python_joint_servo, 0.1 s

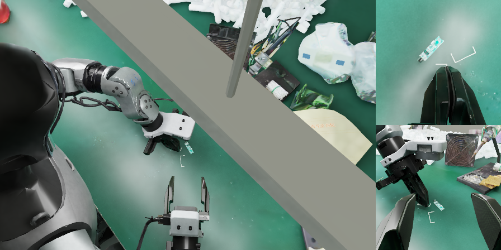R joints 13 -32 8 -14 26 -22 41, 206 -97 98, 64 77 -4, 77 -64 0, 55. L joints -56 37 -45 -11 -76 71 16, 245 0 18, 19 -49 -85, -82 -56 14, 0. Camera 126 -201 722, 23 31 -92, 80 -61 0
right.servo_j([0.234, -0.566, 0.139, -0.249, 0.450, -0.376, 0.715])
right.gripper.move(0.055)
left.servo_j([-0.975, 0.647, -0.792, -0.199, -1.320, 1.232, 0.285])
left.gripper.move(0.000)

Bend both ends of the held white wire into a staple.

right.servo_j([0.238, -0.575, 0.129, -0.249, 0.460, -0.366, 0.714])
right.gripper.move(0.056)
left.servo_j([-0.970, 0.609, -0.846, -0.264, -1.281, 1.263, 0.406])
left.gripper.move(0.014)
